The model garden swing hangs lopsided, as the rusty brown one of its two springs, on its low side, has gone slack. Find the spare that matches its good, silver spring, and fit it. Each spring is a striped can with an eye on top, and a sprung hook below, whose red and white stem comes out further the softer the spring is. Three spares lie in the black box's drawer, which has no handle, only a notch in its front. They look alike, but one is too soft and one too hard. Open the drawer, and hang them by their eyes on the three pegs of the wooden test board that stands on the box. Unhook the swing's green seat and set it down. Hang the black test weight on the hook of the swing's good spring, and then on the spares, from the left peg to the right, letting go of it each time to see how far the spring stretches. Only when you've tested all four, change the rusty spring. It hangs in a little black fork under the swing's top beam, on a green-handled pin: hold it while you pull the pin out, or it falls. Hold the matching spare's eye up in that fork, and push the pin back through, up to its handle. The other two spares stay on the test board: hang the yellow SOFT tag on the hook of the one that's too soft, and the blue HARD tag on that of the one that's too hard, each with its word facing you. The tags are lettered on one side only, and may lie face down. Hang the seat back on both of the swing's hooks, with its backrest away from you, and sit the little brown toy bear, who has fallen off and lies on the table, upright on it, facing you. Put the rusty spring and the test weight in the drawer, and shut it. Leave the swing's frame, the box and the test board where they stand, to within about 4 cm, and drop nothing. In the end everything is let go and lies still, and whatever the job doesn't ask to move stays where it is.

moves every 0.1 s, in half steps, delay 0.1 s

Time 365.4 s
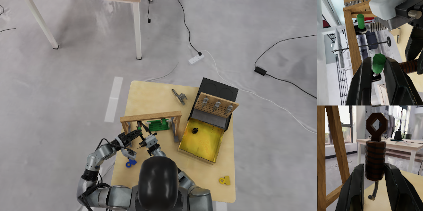C566 R481734329444477580582499557021e539735259 L488716316577524559473596496014e434722251

hold
hold
hold
hold
R501502496
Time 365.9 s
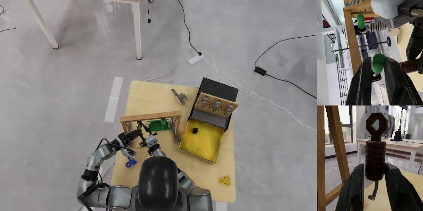C566 R481735329444477580582499557021e539735259 L488716316577524559473596496014e434722251

R502504489
R502508479
R503508471
R504510467
R503504475
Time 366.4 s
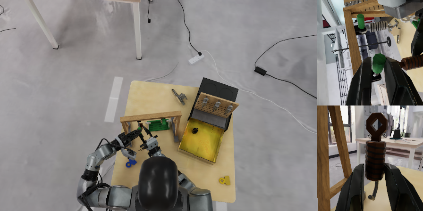C566 R483736326446477581583501556021e540736257 L488716316577524559473596496014e434722251

R503500475502500498490
R507500472499500496490
R508504466497500494490
R506502466499498494490
R505502464499498494490
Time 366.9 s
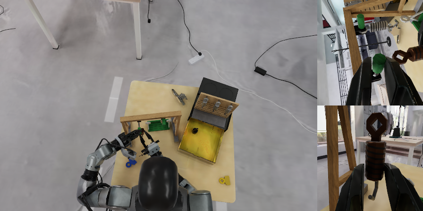C566 R484737320446479581583501556021e543737251 L488716316577524559473596496014e434722251

R506502468
R509502470497500494490
R513500471497500493490
R517500470495500493490
R517498470495500493490
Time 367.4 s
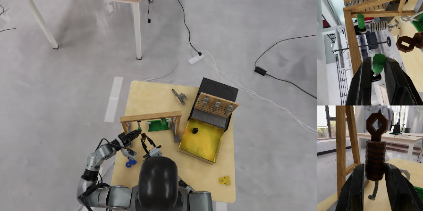C566 R487738314445483582583500556021e547738244 L488716316577524559473596496014e434722251

R517498470495500493490
R516500468494498491490
R510500478497498493490
R514500487495500493490
R523502492492500491490
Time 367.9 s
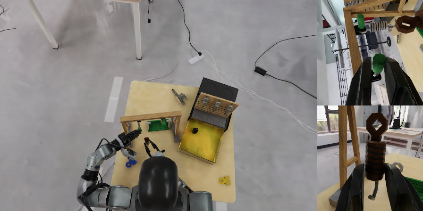C566 R491737309445489583583499556021e552737239 L488716316577524559473596496014e434722251

R531506492490500490490
R535504493488502490490
R535504493488502490490
R529504494490502492490
R529504501490502492490
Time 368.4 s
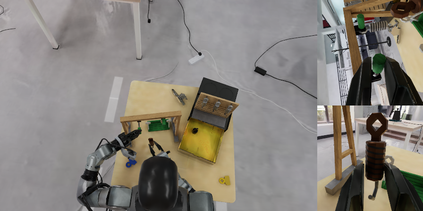C566 R497738308444498583583496556021e557735236 L488716316577524559473596496014e434722251

R531506504488502490490
R536508505486502488490
R538508505486502488490
R538506505488504488490
R538506505488504488490
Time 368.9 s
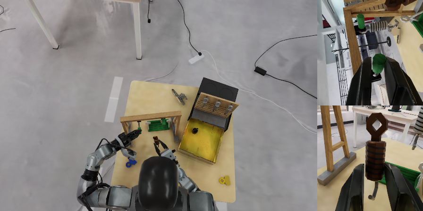C566 R503738309445508583583495555021e561734235 L488716316577524559473596496014e434722251

R527506503490502492490
R527508503488502492490
R532508506488502490490
R538506507487504486490
R540506507487504486490
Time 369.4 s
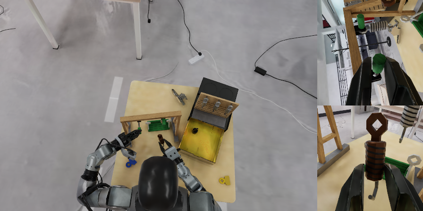C566 R509738310447518583583494555021e564733236 L488716316577524559473596496014e434722251

R540506507487504486490
R536508505488504488490
R536506505488504488490
R538506507488504488490
R542506506487504486490
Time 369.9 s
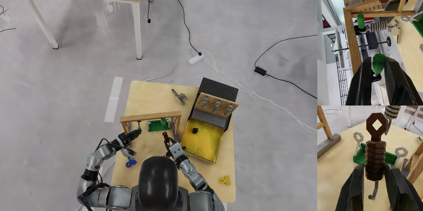C566 R516739312450529582584492554021e567731239 L488716316577524559473596496014e434722251

R542508506485504485490e526484521
R542508506485504485490e527484523
R534508506488504488490
R536508505488506490490
R540508507487506486490
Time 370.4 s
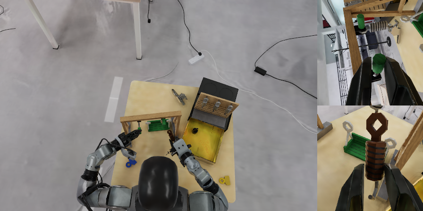C566 R522739314454540579584490554021e570729244 L488716316577524559473596496014e434722251

R546506508487506484490
R546508508485506485490
R548508507485508485490
R536508505490506488490e519482517
R538510505490506488490e523478516
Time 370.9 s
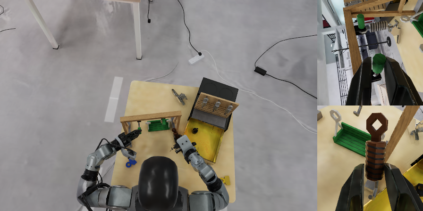C566 R528739315459550576584487553021e572728250 L488716316577524559473596496014e434722251

R542508506487508486490
R545504510485508487490
R551508509485510485490
R552510508485510485490e526466520
R551508509485510485490e528462521
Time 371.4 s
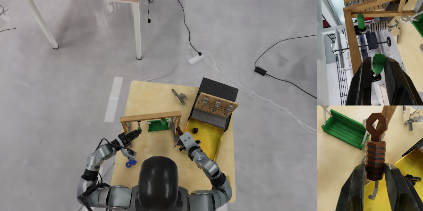C566 R534740317465560572584485553021e575724255 L488716316577524559473596496014e434722251

R549506509483508487490
R542506508484508489490
R551506509483510485490
R549502509485510487490
R552502508485512485490e523456514
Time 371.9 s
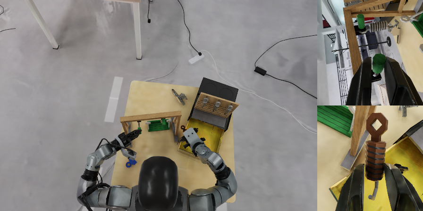C566 R541741318473570566583483553021e578718260 L488716316577524559473596496014e434722251

R552504508485512485490e525452512
R549504509485512487490
R542504508486512488490
R547500510488512488490
R550502507487512486490e514456510
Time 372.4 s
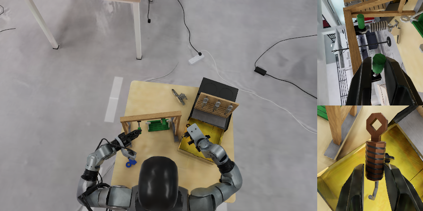C566 R548742320483579559584480551021e581710265 L488716316577524559473596496014e434722251

R552502508485512487490e516450509
R549502509485512487490
R545504510486512488490
R546504506488512488490
R548508507492514487490e505468505
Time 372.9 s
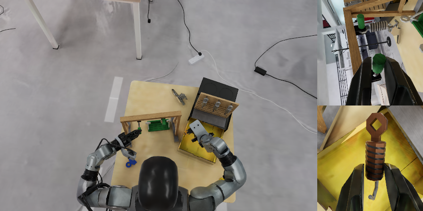C566 R555743321491586550584479550021e582703268 L488716316577524559473596496014e434722251

R549512509493514487490e505468505
R544514508492514487490
R538518507490512490490
R544516508492514487490
R542510508496512489490
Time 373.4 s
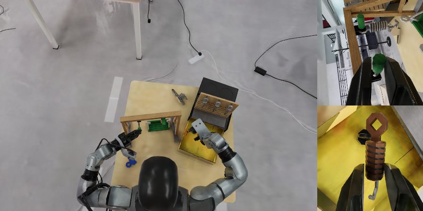C566 R561748321501590543584476548021e581699270 L488716316577524559473596496014e434722251

R538510507498512490490e501482504
R534512510498510490490e501480504
R532518508497512493490
R531524504497512493490
R532522506499510492490
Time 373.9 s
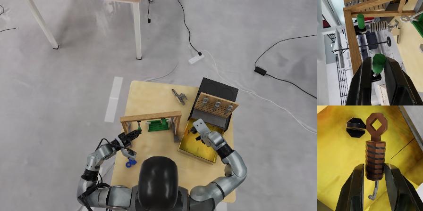C566 R565753321508592538585474546021e580698272 L488716316577524559473596496014e434722251

R536516509500510492490
R534514510499510492490
R530506509501510494490
R526506507501508494490
R526504509503508493490
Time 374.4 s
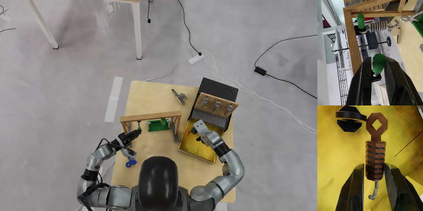C566 R567759321512593534585473545021e579700274 L488716316577524559473596496014e434722251

R528508509501508494490e499492504
R528506509501508494490e499492504
R526506507501508496490
R523504506501508496490
R522502508501508496490
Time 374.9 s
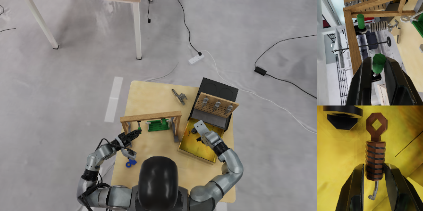C566 R569763322514594532585472545021e578700275 L488716316577524559473596496014e434722251

R524502508503508495490
R524498510503508495490
R523496512505506495490
R522496510503506495490
R521494512506506497490
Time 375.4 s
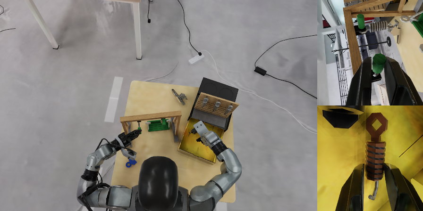C566 R570765322515594531585471544021e577702275 L488716316577524559473596496014e434722251

R522496510504506497490
R521496512506506497490
R522498510503506495490
R520494510505506495490
R522494508503506495490
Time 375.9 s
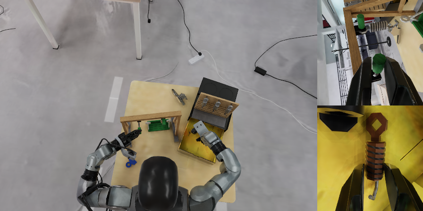C566 R570767322515594531585471544021e577702276 L488716316577524559473596496014e434722251

R520494510506506497490
R520496510504506497490
R520496510504506497490
R522498508503506495490
R519498505504506497490
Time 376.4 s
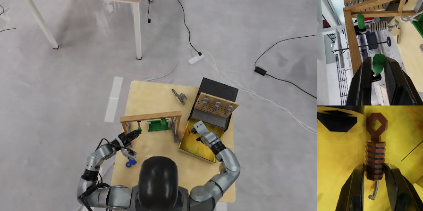C566 R570767323516594532585471544021e576703276 L488716316577524559473596496014e434722251

R517498503502506498490
R516498501
R518498499500506498490
R516498499
R516498499
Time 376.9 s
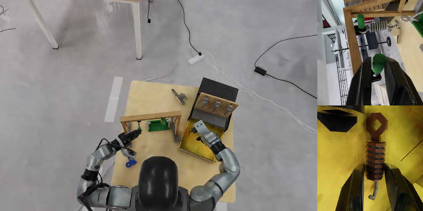C566 R570767324516593533585470543021e576703276 L488716316577524559473596496014e434722251

R518498499
R516498499
R516498499
R516498499
R516498499
R516498499
R516498497
R514498497
R512498498
R510498500
R510498500
R510498498
R510498498
R508498499
R510498500
R510498498
R508498499
R508498499
R510498500
R508496499
R508496499
R508494499
R508494500
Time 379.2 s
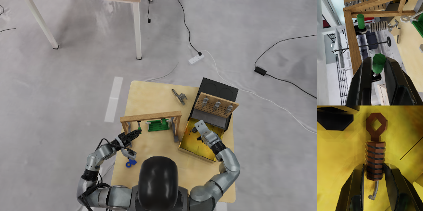C566 R571767324516593533586470542021e576703276 L488716316577524559473596496014e434722251

R508494500
R506494501502502498514
R506494501502502498509
R504496501502502500506
hold
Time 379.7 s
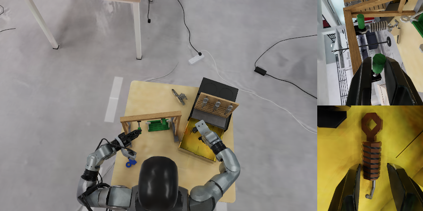C566 R572767324518593533585468541030e576703276 L488716316577524559473596496014e434722251

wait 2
R501492496
R499486494
R495474495
R493466497
R493462497
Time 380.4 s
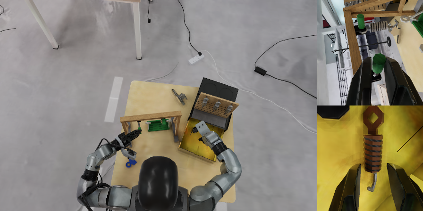C566 R572765322518593531586469541029e577702275 L488716316577524559473596496014e434722251

R492470501
R493468503506500501500
R494464503509500502500
R494458501509500502500
R492460500507500503500
